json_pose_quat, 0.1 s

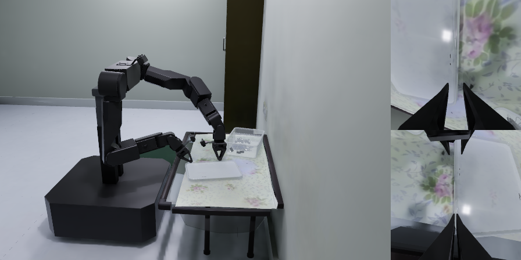R 361 -58 25, 64 4 -77, 24 -96 15, 2. L 516 -19 31, 5 -19 -98, -24 95 -20, 28. Camera 598 -1754 828, -12 93 -34, 99 12 0
{"right": {"position": [0.361, -0.058, 0.025], "rotation": [0.028, 0.930, 0.139, 0.338], "gripper": 0.002}, "left": {"position": [0.516, -0.019, 0.031], "rotation": [0.013, -0.122, 0.988, -0.098], "gripper": 0.028}}

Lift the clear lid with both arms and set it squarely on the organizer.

{"right": {"gripper": 0.000}, "left": {"position": [0.516, -0.018, 0.022], "rotation": [0.011, -0.123, 0.988, -0.097], "gripper": 0.029}}
